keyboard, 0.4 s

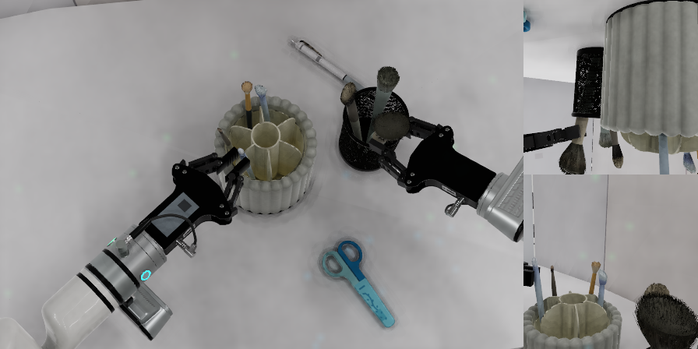R 154 900 352, -75 27 60, 60 -7 79, 31. L -29 868 309, 69 9 72, -72 4 69, 6. Camera 1029, 0 95 32, 100 0 0

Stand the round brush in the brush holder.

R> a2 w2 L> d1 f13 w1 x6
